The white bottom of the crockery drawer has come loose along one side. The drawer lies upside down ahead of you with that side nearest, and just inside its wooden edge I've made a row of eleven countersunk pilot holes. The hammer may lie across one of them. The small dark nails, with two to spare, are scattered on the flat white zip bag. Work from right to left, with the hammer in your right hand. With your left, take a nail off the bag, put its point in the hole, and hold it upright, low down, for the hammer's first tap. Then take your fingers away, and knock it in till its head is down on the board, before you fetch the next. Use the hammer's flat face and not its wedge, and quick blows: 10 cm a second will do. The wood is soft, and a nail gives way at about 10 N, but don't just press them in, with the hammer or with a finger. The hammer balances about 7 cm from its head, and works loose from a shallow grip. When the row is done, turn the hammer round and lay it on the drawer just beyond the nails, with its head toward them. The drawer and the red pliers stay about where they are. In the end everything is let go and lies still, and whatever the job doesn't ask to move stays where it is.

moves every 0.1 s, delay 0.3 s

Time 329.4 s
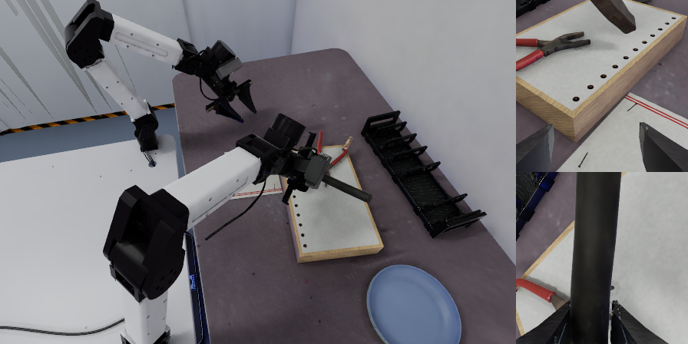C556 R538646342567572520463555425021 L490643393567538436431500428050

R510509480482489510490 L499497499
R509509480481489510490 L499498499
R509510481481488510490 L499498499
R508511481481488510490
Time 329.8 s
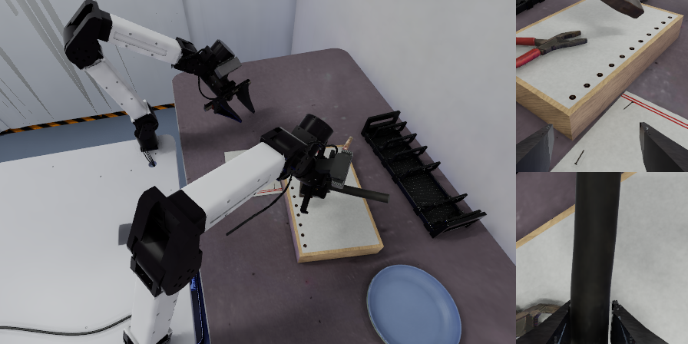C556 R543647335555583511470532410021 L490644393567538436431500428050

R507512482481489510490
R505512482481489511490
R504512482481489511490
R504512481480489511490
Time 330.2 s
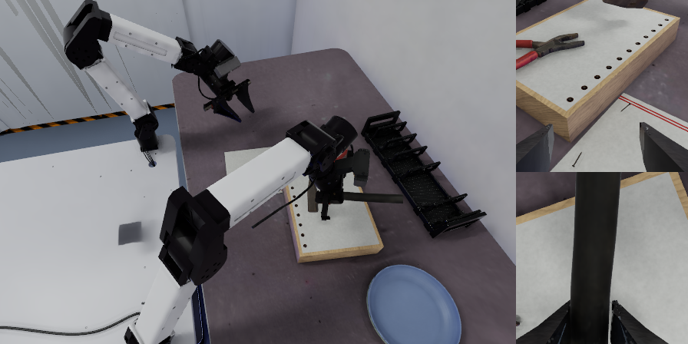C556 R547650329544590500482509402021 L489643393566537435430499428050

R505518479482491509490
R505525477484493508490
R503518483489496505490
R501514491494499502490
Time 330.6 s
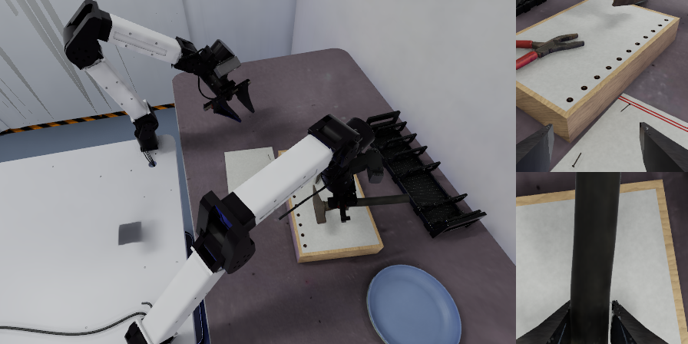C556 R550653324534593488497488401021 L489643393566537435430499428050

R499514497497500500490
R498516498
R499512498
R500510498498501499507
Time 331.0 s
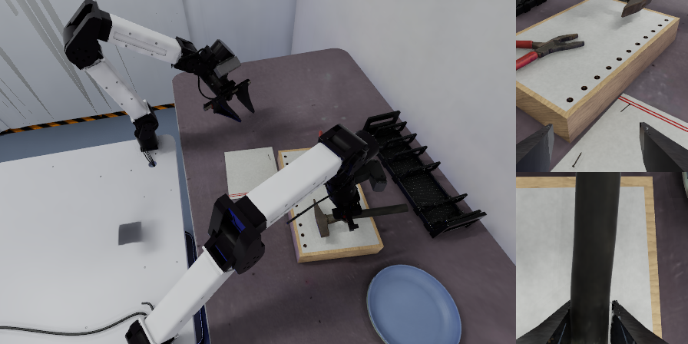C556 R551659320531593482501481402021 L489643393566537435430499428050

R499510498
R499508497
R499506497
R499507497
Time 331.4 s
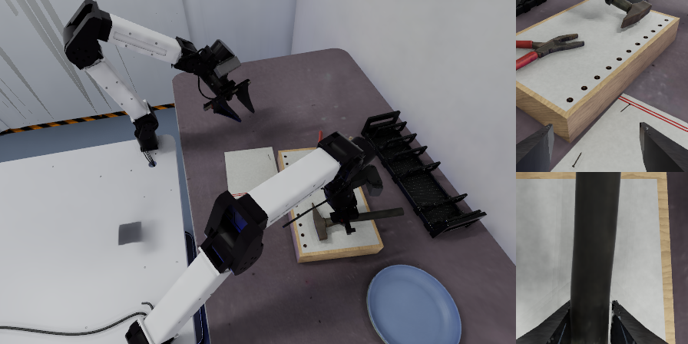C556 R551664321531593482502481402021 L489643393566537435430499428050

R499509497
R498510497
R497511497
R497508497
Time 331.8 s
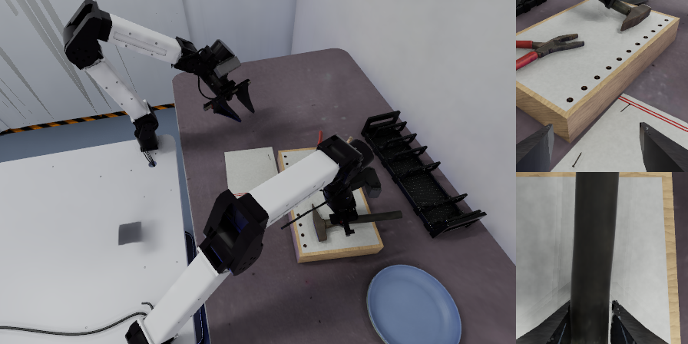C556 R552666321532593482502480402021 L489643393566537435430499428050

R497505498
R497504498
R497504498
R497504498
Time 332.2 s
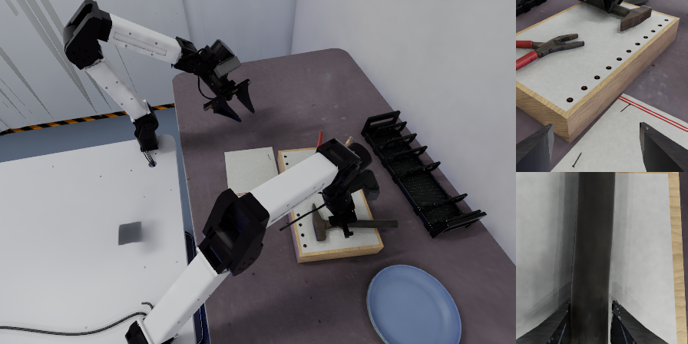C556 R551667320532593481502480402021 L489643393566537435430499428050

R497504498
R497504498
R497503498
R497503498
R497503498
R497503499
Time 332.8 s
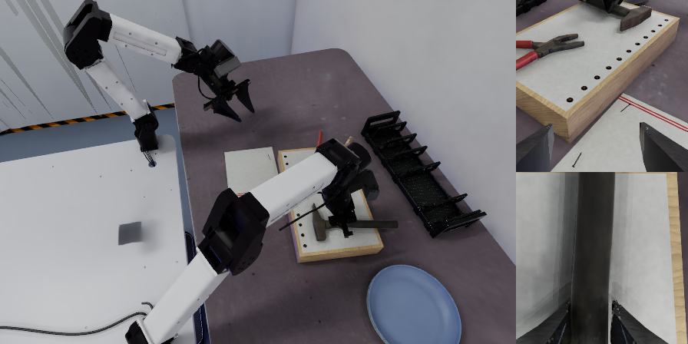C556 R551667320533593481501479402021 L489643393566537435430499428050

R498502499
R498502499
R498502499
R498502499
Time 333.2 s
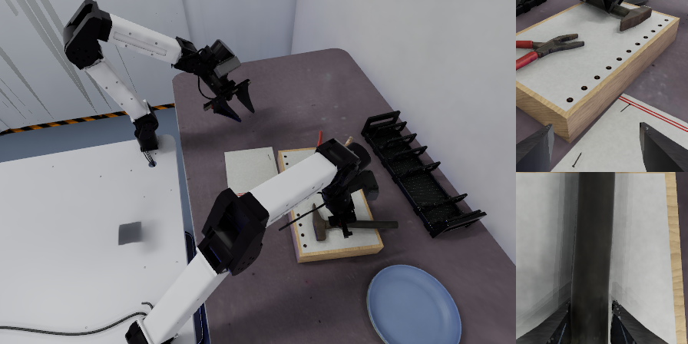C556 R551667320532593480500479402021 L489643393566537435430499428050

R498502500
R498502500
R498502500
R499502500
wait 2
R499501500500500501524
R499501500500500501524
R501502503501499500514
R501503507
R501503507503499500500
R501503507
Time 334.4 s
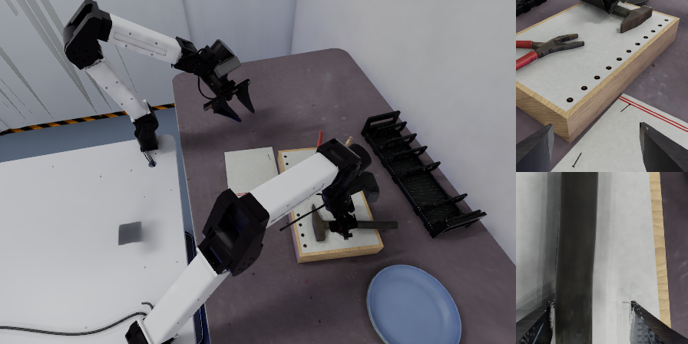C556 R551667318531592477500476403043 L489643393566537435430499428050

R501503507503499500500
R498493508
R496483508
R495473503
R497467497
R496466492
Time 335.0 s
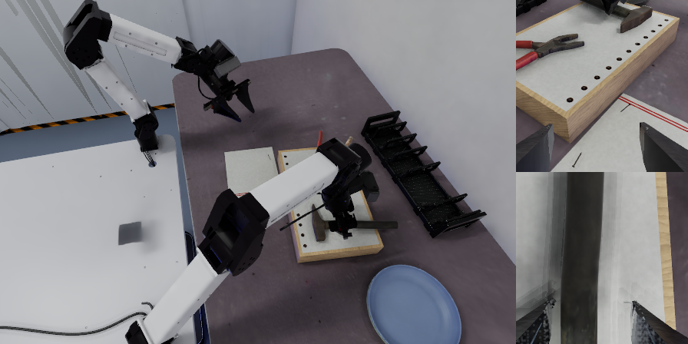C556 R549666320529594480501479402043 L489643393566537435430499428050

R494466490500500497500
R494466490500500497500
R495466490500500497500
R498477493499500497500
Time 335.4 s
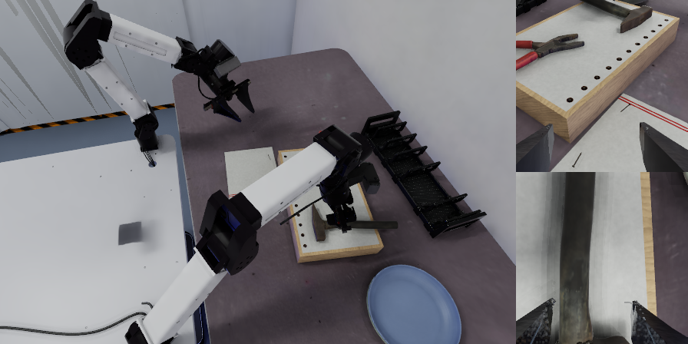C556 R546657319528594480501479402043 L489643393566537435430499428050

R501487496499500497500
R504493498499500497500
R505493499500500496500
R505494499500500496500
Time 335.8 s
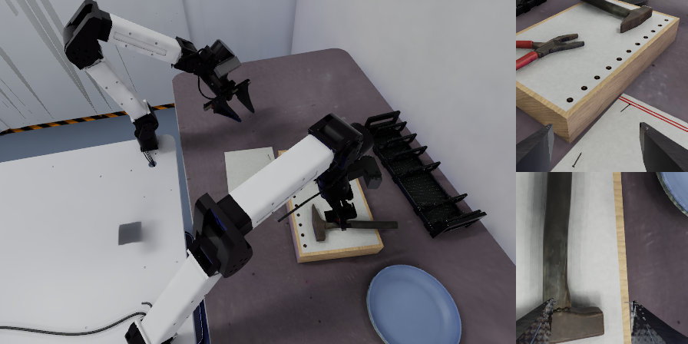C556 R544649316528594480501479402043 L489643393566537435430499428050

R505494499500500496500
R504494499499500497500
R502496499
hold
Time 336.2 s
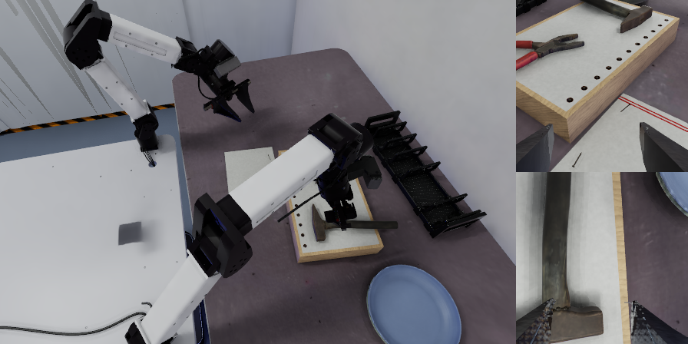C556 R544648316529594481501479402043 L489643393566537435430499428050

hold
hold
hold
hold
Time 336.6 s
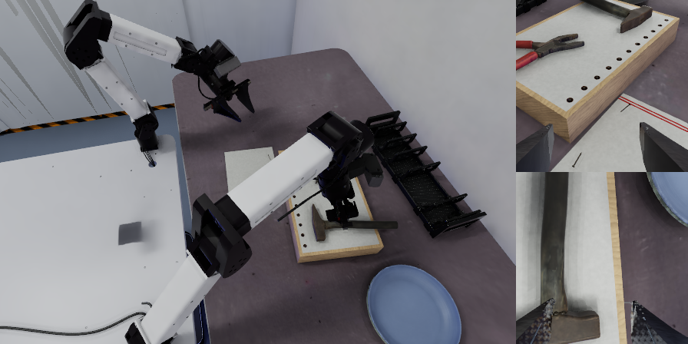C556 R545647316531593480501479402043 L489643393566537435430499428050

hold
hold
hold
hold
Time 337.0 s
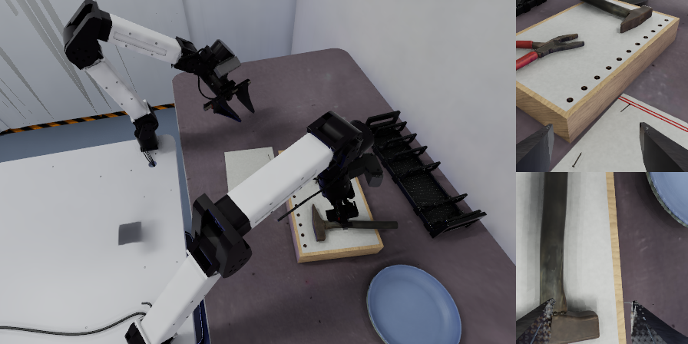C556 R545647316531593480501479402043 L489643393566537435430499428050

hold
hold
hold
hold
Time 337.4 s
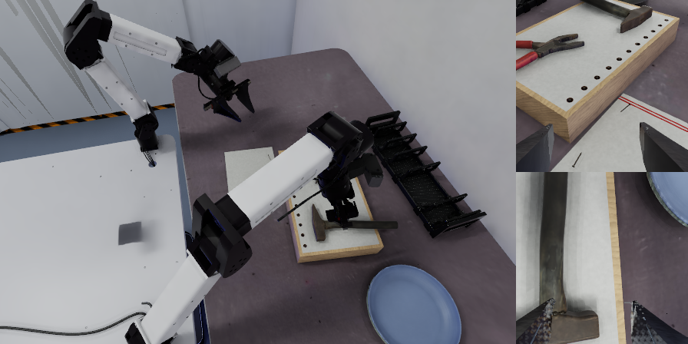C556 R545647316531593480501478402043 L489643393566537435430499428050

done
